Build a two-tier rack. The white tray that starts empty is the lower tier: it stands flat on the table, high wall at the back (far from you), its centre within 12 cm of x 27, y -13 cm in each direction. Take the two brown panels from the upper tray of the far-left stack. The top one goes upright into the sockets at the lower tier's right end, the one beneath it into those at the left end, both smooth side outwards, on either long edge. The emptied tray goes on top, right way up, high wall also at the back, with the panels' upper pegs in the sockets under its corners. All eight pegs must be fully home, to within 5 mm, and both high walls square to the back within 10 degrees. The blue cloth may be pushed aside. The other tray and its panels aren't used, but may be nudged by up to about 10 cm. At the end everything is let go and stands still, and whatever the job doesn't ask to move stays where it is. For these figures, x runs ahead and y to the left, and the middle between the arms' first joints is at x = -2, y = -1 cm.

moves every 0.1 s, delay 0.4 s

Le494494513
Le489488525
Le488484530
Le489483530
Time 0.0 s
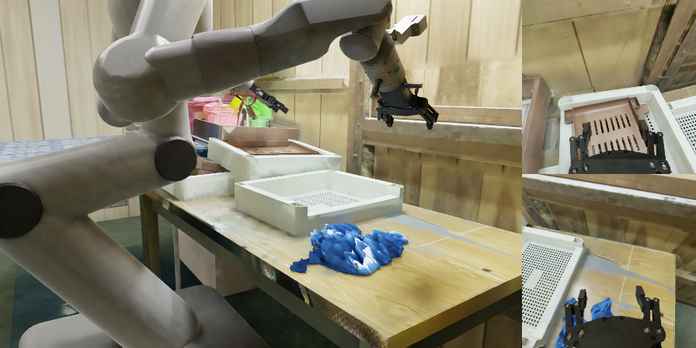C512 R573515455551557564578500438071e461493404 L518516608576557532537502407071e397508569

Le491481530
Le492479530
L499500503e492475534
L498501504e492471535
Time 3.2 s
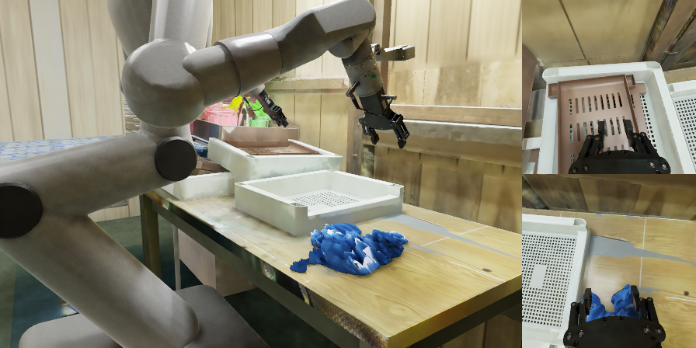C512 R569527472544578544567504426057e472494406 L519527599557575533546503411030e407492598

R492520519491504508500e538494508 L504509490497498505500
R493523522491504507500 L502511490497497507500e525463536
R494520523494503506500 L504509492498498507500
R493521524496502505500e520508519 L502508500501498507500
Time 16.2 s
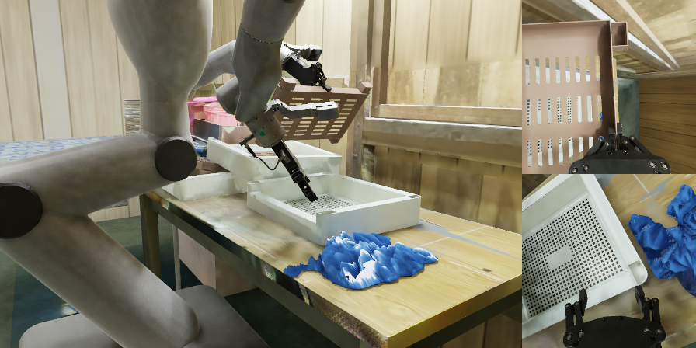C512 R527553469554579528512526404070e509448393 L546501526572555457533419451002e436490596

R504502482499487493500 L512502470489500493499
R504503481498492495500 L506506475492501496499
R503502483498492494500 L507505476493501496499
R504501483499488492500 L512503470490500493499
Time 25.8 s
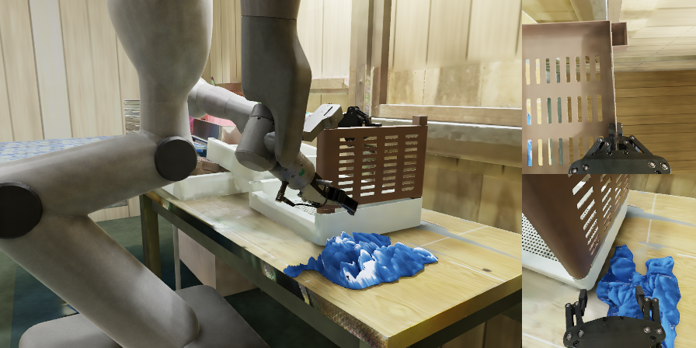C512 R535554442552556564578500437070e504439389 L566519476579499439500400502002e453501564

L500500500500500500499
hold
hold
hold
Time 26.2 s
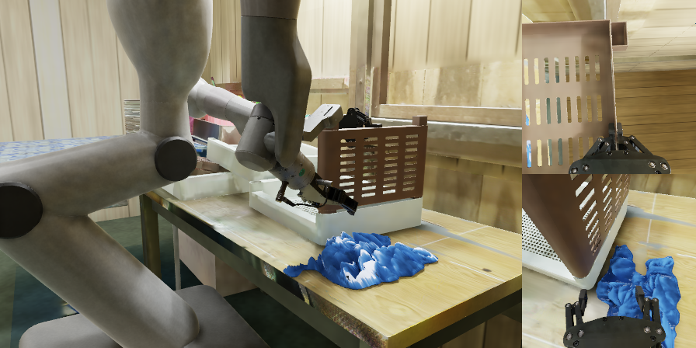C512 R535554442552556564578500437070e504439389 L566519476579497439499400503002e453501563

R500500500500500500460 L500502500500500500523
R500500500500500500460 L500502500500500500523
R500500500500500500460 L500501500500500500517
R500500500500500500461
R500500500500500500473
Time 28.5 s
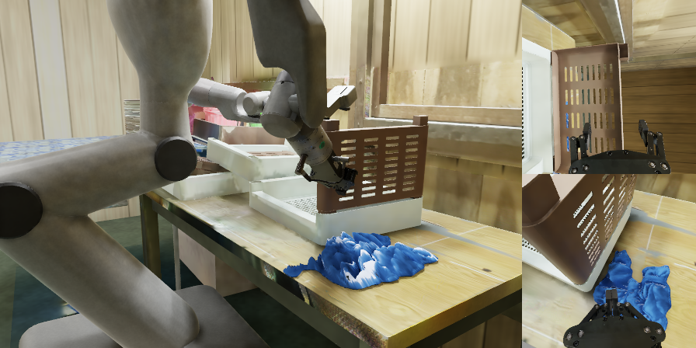C512 R540546444545563563583498444000e496427387 L550519500578520441511402482070e438495590

R513478506496496501500 L490493534511500506500
R513479506496496501500 L491492534511500505500
R513479506497496501500 L491492535511499505500
R513478507497496501500 L490493535512500506500e489487512
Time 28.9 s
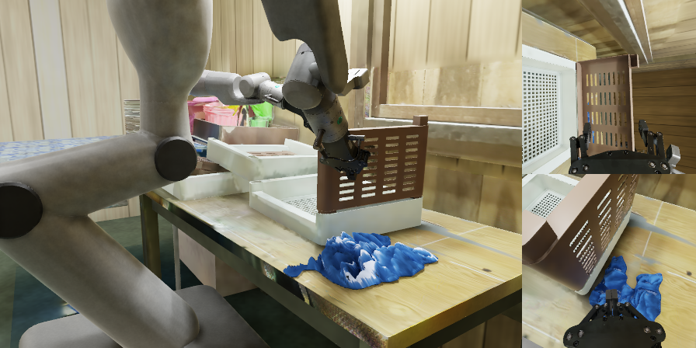C512 R545539445540568562585498448000e491421386 L546518514576536446520408466070e433489599

R513479506497496500500e497489503 L491493534512500505500e490490509
R513479506497496500500e498491503 L491492533510499505500
R511481505496496502500 L489493534511500506500
R512480506496496501500 L491492534511500505500
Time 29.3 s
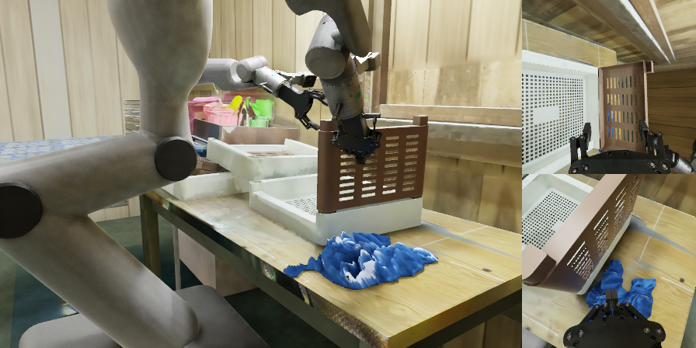C512 R549532446534573560588497453000e488416386 L541516527572551453528417452070e430481606

R513479507496496501500 L491493534512499505500e494491506
R513478507496496501500 L490495535513499506500e495493504
R513480507497496500500 L492495529510500505500
R514480511496495501500 L492502529512500506500
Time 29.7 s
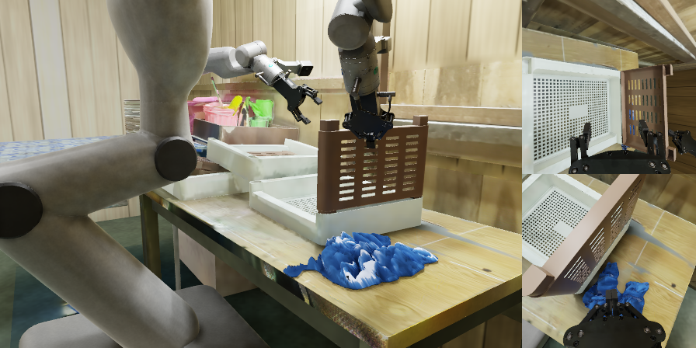C512 R554524448529577557591497458000e486413387 L537514541566564462535428439070e427476610

R515479516494494502500 L491508532516499508500
R513481525495494501500 L491514530517499509500
R510485530495495501500 L492516526517500509500
R506490533496495502500 L492519524517500509500
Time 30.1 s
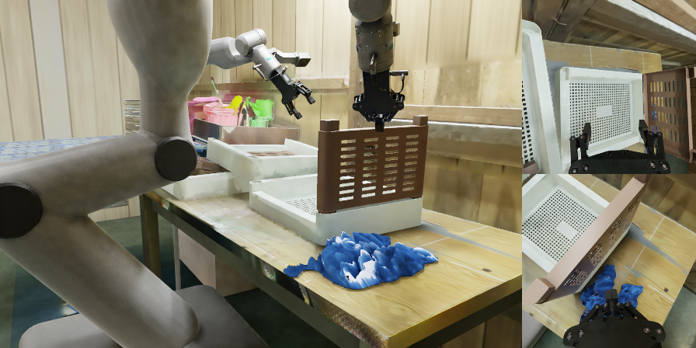C512 R558517450523581554593497464000e486413387 L533513554560575474540443428070e426472612

R503492535497494502500 L493519524516500509500
R502494534496495502500 L492519523516500510500
R504494534496495501500 L492518524517500509500
R503495522499497500500 L496511513510501505500e512486502
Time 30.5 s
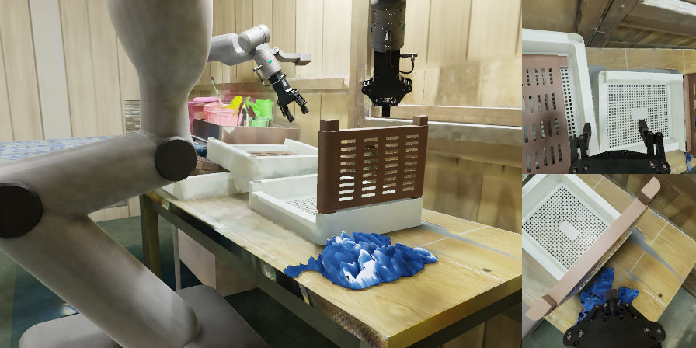C512 R562511459517586548596498471000e491418387 L529520566550587495547468418070e430469613

R502499518500498501500 L496510512508500505500e513481503
R503503517498498501500 L496510518511500506500
R502503520499497501500 L495511516511500506500
R501501512 L497505509506500503500e512479502
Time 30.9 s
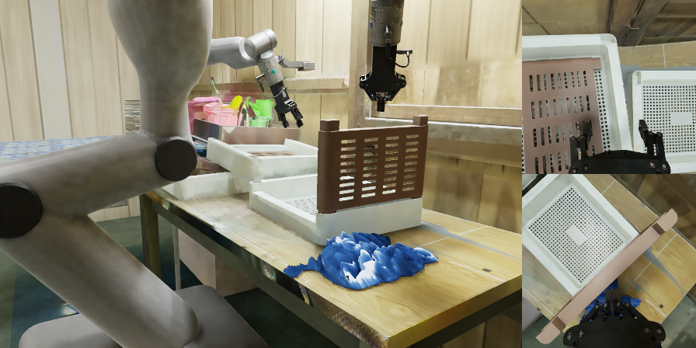C512 R563509472511589543598499478000e501429388 L525527575539591514549493413070e436468612

R501503506 L497504509505500502500
R502507501 L497505510506500503500
R501509500 L497506509506499503500e512487498
R501509500 L498503507505499502500e511485498
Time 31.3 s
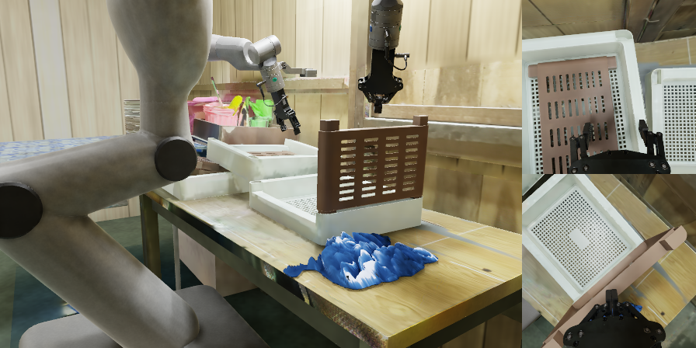C512 R563511478508591542598500481000e506438390 L524532581532591526549507413070e441461612

R501507500 L499502506504500502500
R501506500 L498503506503500502500
R500506500 L498503506504500502500
R500506500 L498503506504500502500e510487498
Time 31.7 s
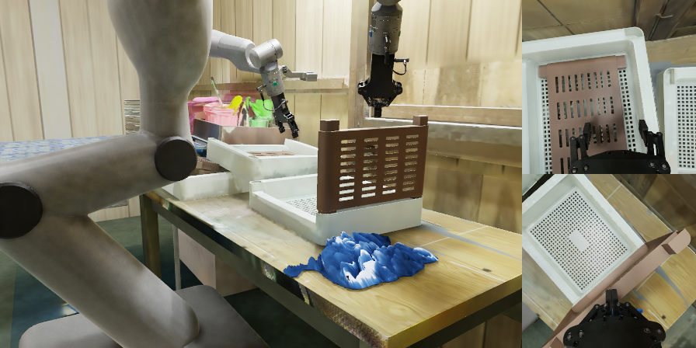C512 R563513479508590542598500482000e507439391 L523534584529590532549515414070e445457612

R500505500 L499502505503500502500e509486498
R501503500 L499500504
hold
hold
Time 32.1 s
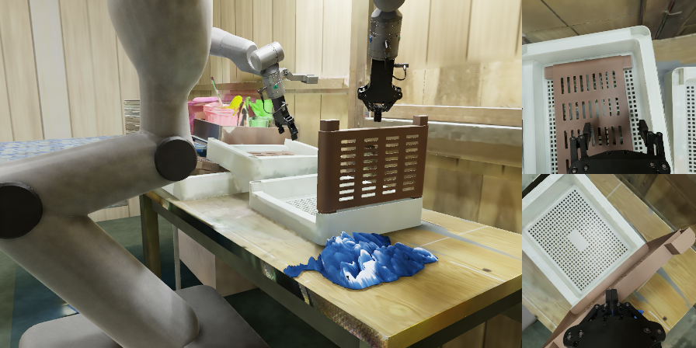C512 R563516479508590542598500482000e507440391 L522535585527589536549520415070e447454612

hold
hold
hold
hold
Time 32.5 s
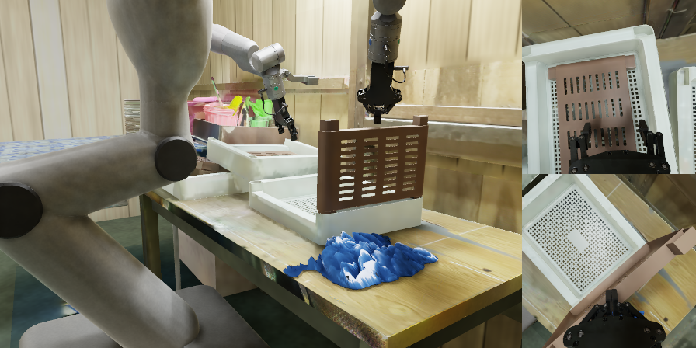C512 R564517479508590542598500481000e507441391 L522536587526589538548523415070e449452611

R500504499 L500511500501498501500
R501507498 L499522501502497501500
R500509498 L497528500502497502500
R500508499 L497528500502497503500e513507491
R500507500 L498525500e512504492
R500507499 L497522502
R499507497 L497520503501500501500
R499508495 L495521501
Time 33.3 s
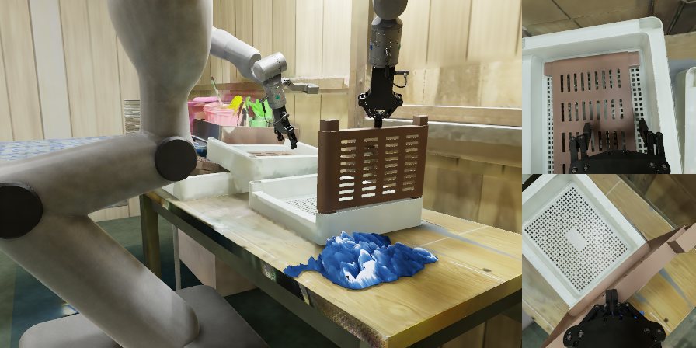C512 R564519479508590542598500481000e507441391 L521544587522588541552525418070e452455609

R498509494 L495517502502500501500
R497510493 L495514505
R496511493 L494508507503500502500e505497497
R496512492497501501500 L493504508504500503500e507493497
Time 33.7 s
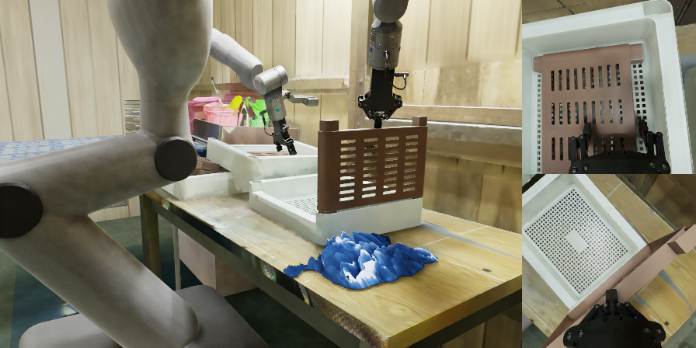C512 R564520479509590543598499482000e508441391 L521552588521588543552527419070e455457607

R495513492497501501500 L495500510506501503500
R493512492497500502500 L495500511507501504500
R494512492497500502500 L497500507504501503500
R494510494 L499499503
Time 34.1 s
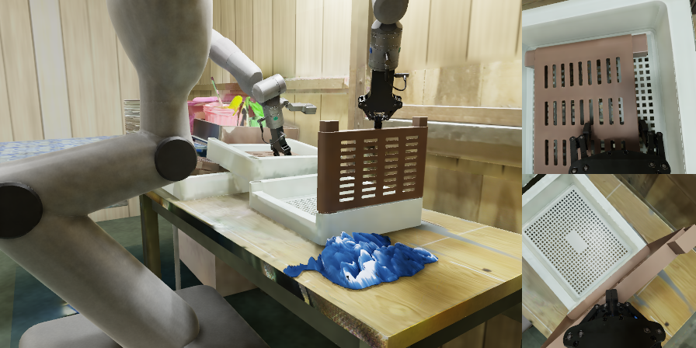C512 R564520479509589544598499482000e507440391 L518557589519587545551531420070e456458605

R494510494
R494510494
R494510494
R494510494
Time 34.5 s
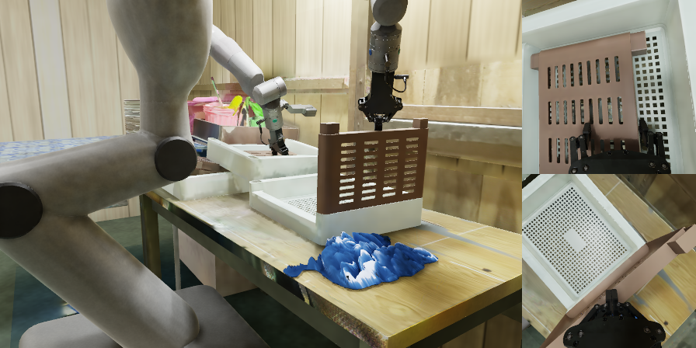C512 R564521479510590543598498482000e507440391 L517557592516585550549538421070e458457604

R496506496
R498503498
R499499499
R499495498 Le505493498
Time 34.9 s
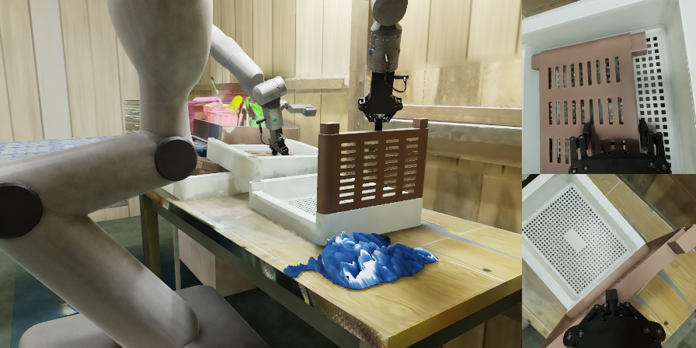C512 R564521479510590543598498482000e507440391 L517557592516585551549538421070e458457604

R499493499 Le506492497
R500492501
R501491501
R500491501
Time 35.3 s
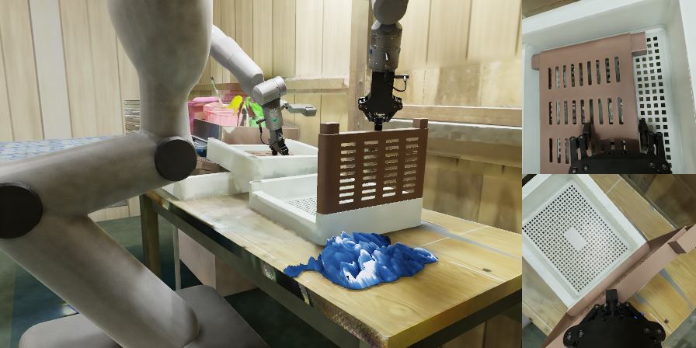C512 R564521478508591542598499482000e508441391 L516557592516585550549538421070e458457604

R500491502
R500492502
R499494502
R499496502
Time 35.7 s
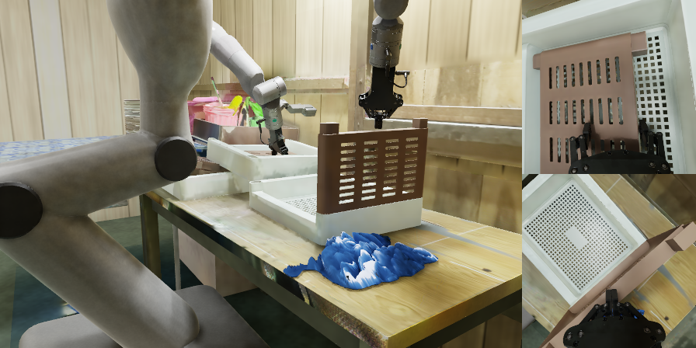C512 R564519478508591541598500481000e508441391 L516557593516585551548538421070e459455604

R499497502
R499497502
R499498501
R499498501
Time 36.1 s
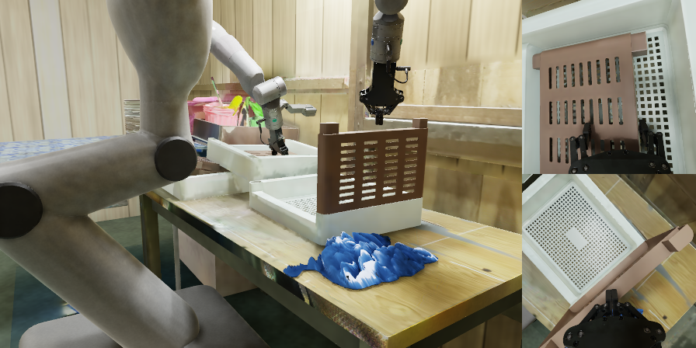C512 R564517478508591541598500481000e508441391 L516557593516585551549538421070e459455604

R499499501
R499499501
hold
hold
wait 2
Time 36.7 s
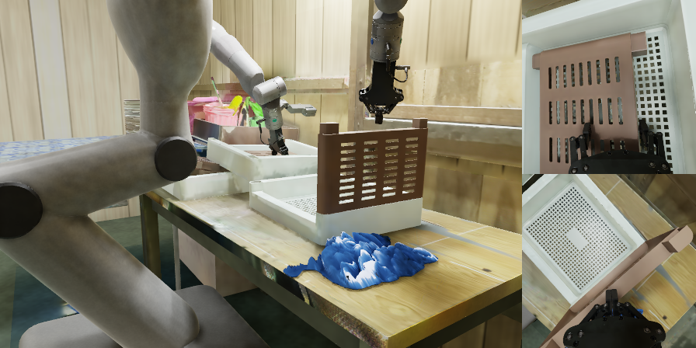C512 R564517478508591541598500481000e508441391 L516557593516585551549538421070e459455604

L499500503
L498500505
L497499506
L496499508
L495499509
L495498510
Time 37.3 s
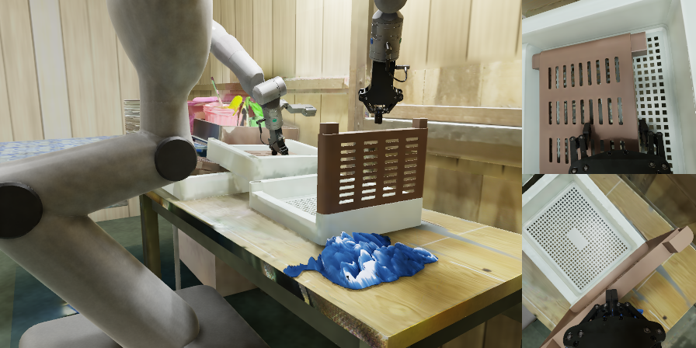C512 R564516478508591541598500482000e508441391 L516557593516585550549538421070e459455604

L496499509
L496499509
L496499508
L500500500
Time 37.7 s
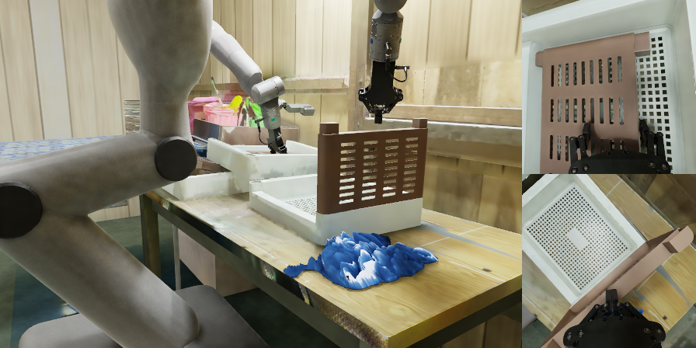C512 R564516478508591541598500482000e508441391 L515556594516585550549537421071e458454605

L500500500
hold
hold
hold
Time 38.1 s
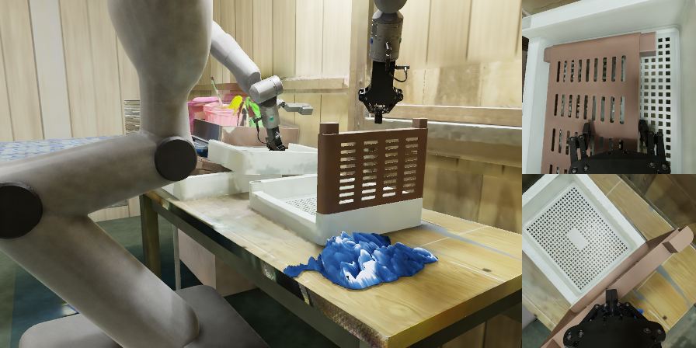C512 R564516478508591541598500482000e508441391 L514556596516585550549537421071e456453606

hold
hold
hold
R493494512503504503540 L499500503499504500500
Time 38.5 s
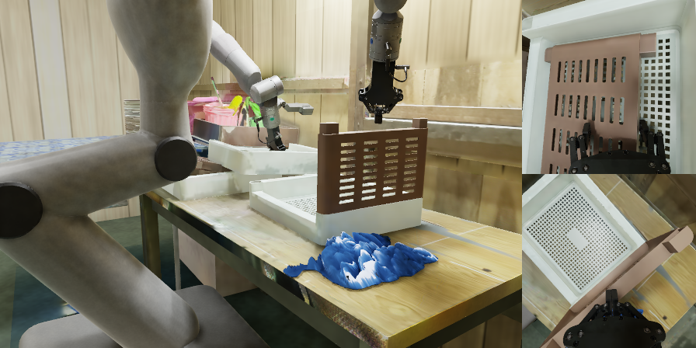C512 R564516478508591541598500482000e508441391 L515556596516585551549538421071e456453606

R485489524506507505540 L499501505498507501500
R482487530506507506540 L500500508498508501500
R482489530506507506528 L500496507499505500500
R482489531507507506515 L500493506
R482490529506507506506 L501492504500501500500
R482496529506508506500 L502492503
R481500531507508507500 L502491503499500499500
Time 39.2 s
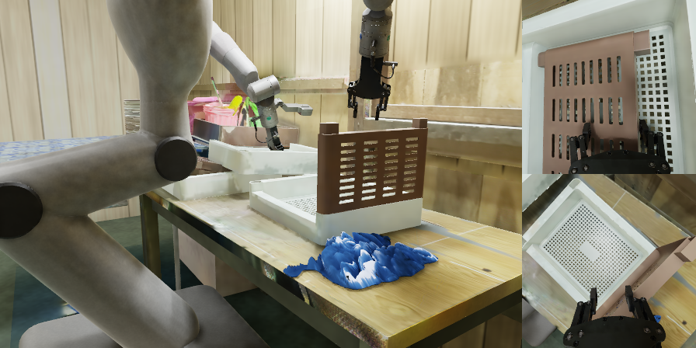C512 R558512488505588547595509472046e508442392 L514556597520587546541536416071e454451608

R481502529506507507500 L502491502
R481505529506507506500 L501491503
R481508530507507506500 L501490503499500499500
R479510528506507507500 L502490503
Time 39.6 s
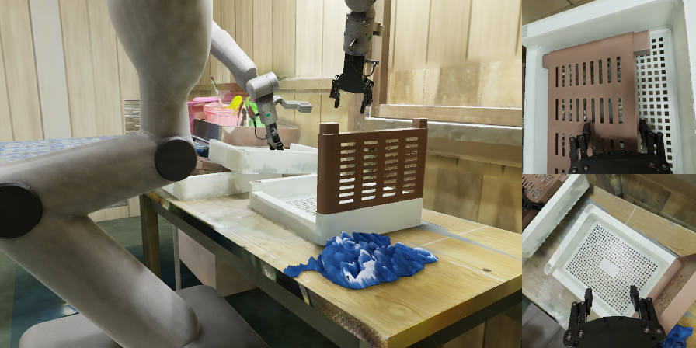C512 R551509500504584554590521461055e510446394 L514554598520587545539535415071e452449610

R479510529506507508500 L502491503
R479510531507507508500 L502491502499499500500
R479510529506507507500 L501491502
R478510528506508507500e499531512 L502490503499500499500
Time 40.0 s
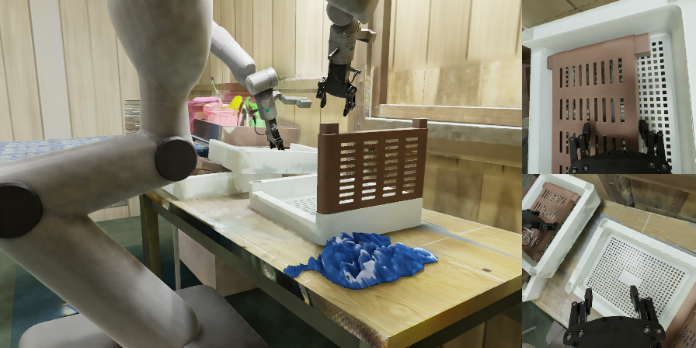C512 R545510512504579562583532454055e513452396 L514551599521587544540534415071e450447611

R478510530507508508500e497535514 L501490503
R478509529507507508500 L502491502
R479509529506507508500 L502491502499500499500
R478510530506508508500 L501491502
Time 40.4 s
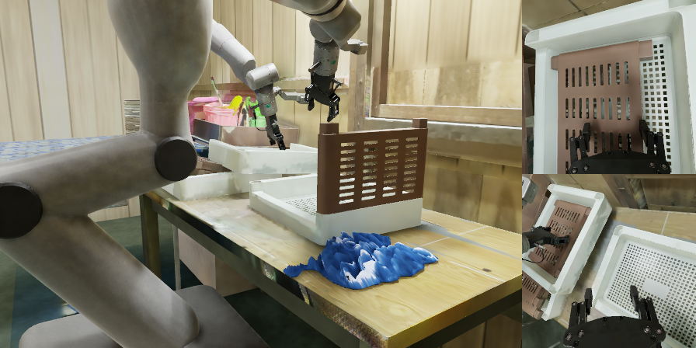C512 R538514523504573568573544448055e514461401 L514548600521588543540533414071e449445612

R478510529506508508500 L501491503
R478510529506507508500 L501491502499500499500
R478510530507508508500 L501491503
R481511528506508507500e483533521 L502492502499499499500
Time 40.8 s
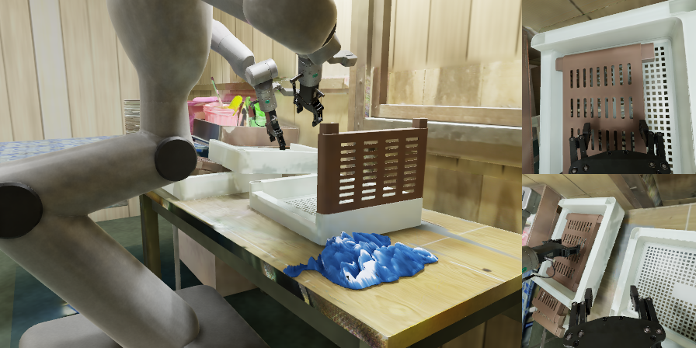C512 R530517535506567574562556445055e513474407 L514545601521588542540532414071e447443613

R480512528505508507500e481532522 L502491502
R480511530506509508500 L501491503499500499500
R479512528506507508500 L501491503
R480513528506507508500 L501492503498500499500
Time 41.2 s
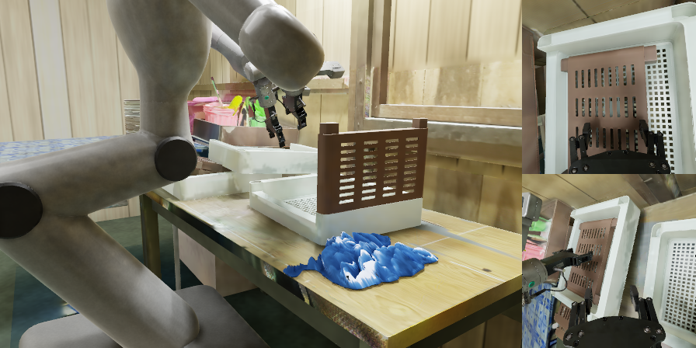C512 R523520548509560579549567444055e510485414 L514542602522588542541531414071e445442614

R480512529506508508500 L501491503
R480511526505507508500 L501492504
R486508516503504505500e481514514 L501494501
R490507513503504503500e482512512 L501495501
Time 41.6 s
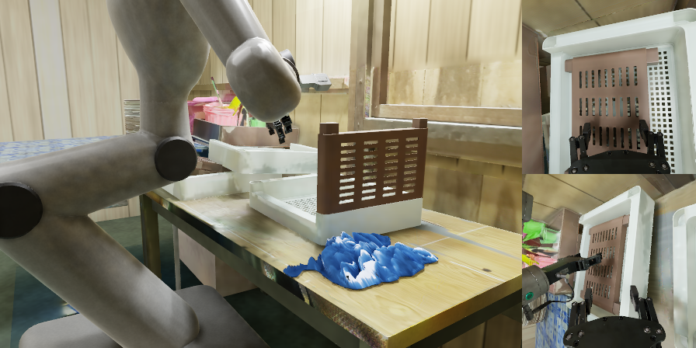C512 R516523559513554583536576446055e502497424 L514539603522589541541529414071e443440615

R491507514503505504500 L501495501499500499500
R490508513502504504500 L501495502
R491507511502503503500 L501496501
R493506509502502503500 L502497501
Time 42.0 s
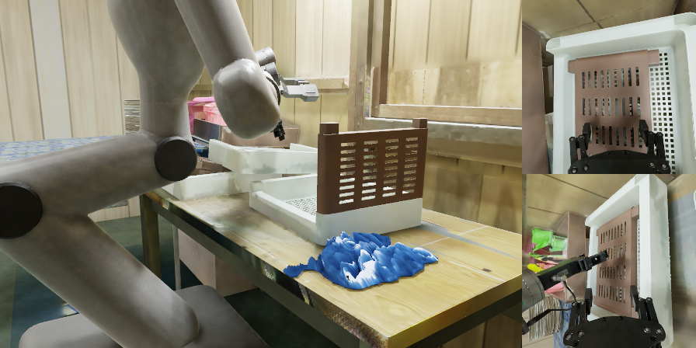C512 R510525568516549586525582448055e495503431 L514537604522589540541528413071e441439616

R494505507 L502497500
R495504506501502501500 L501497500
R496504505 L501497501
R495505505501501502500 L501497501
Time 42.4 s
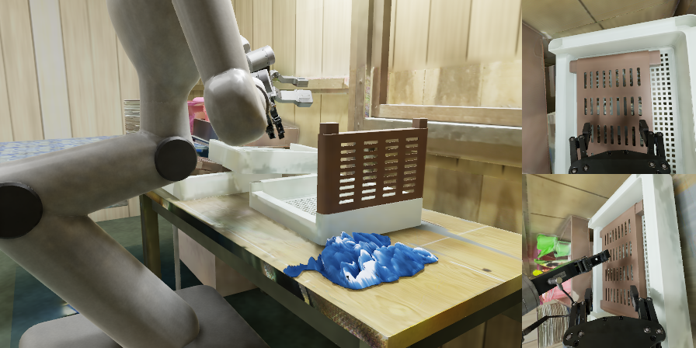C512 R507527573519546587519585450055e491506435 L513536605523589539541528413071e440438616

R496504505 L501497500
R496504504501501502500 L501498500
R497504502 L502498500
R498504501 L502498500
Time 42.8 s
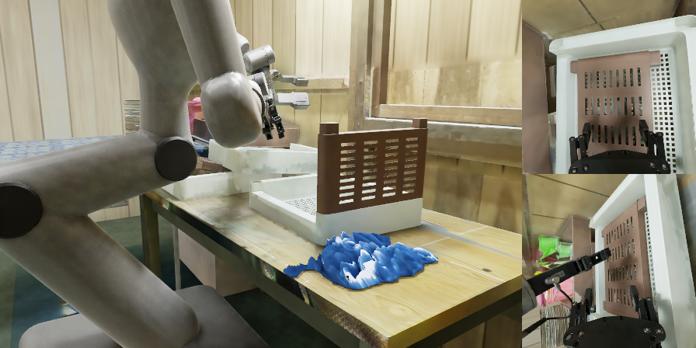C512 R506527575520545587516586452055e489507437 L513535605523589539541528413071e439438616

R498503501 L502498500
R498503500
R499503500
R499503500
